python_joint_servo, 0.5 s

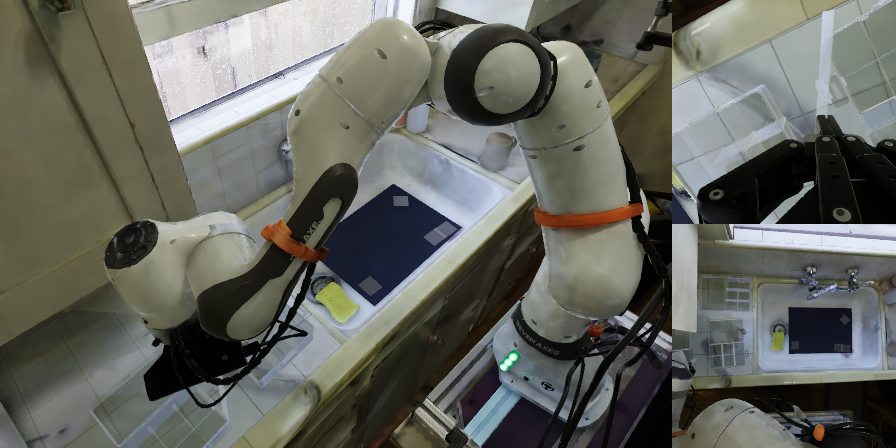R joints 16 35 44 -108 -31 125 97, 344 499 146, -3 -8 -100, 38 92 -8, 1. Camera -49 565 868, 51 -46 -73, -67 -74 0
arm.servo_j([0.279, 0.604, 0.763, -1.885, -0.548, 2.187, 1.701])
arm.gripper.move(0.001)

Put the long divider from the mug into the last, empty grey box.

arm.servo_j([0.400, 0.746, 0.703, -1.701, -0.603, 2.211, 1.767])
arm.gripper.move(0.000)
